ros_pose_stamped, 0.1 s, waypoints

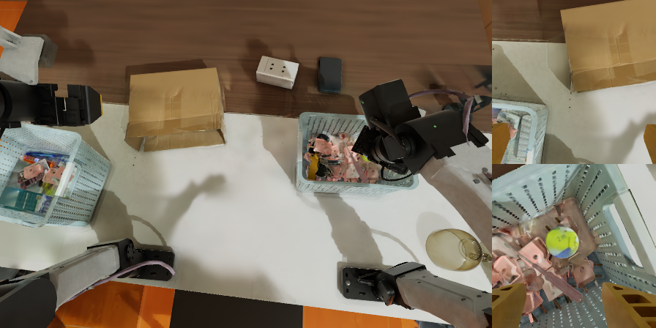R 291 -259 159, 34 -26 -90, -44 -89 10, 54. L 277 358 320, 51 1 -86, 1 -100 0, 94. Camera 53 0 719, 31 6 -95, 8 -100 -4
right_pose: {position: {x: 0.2909, y: -0.2587, z: 0.1595}, orientation: {x: 0.952, y: -0.213, z: 0.197, w: 0.094}}
right_gripper: {position: 0.0543}
left_pose: {position: {x: 0.2769, y: 0.3576, z: 0.3202}, orientation: {x: -0.965, y: -0.005, z: -0.263, w: 0.003}}
left_gripper: {position: 0.0940}

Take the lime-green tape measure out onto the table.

right_pose: {position: {x: 0.2969, y: -0.2583, z: 0.1415}, orientation: {x: 0.941, y: -0.248, z: 0.205, w: 0.109}}
right_gripper: {position: 0.0534}
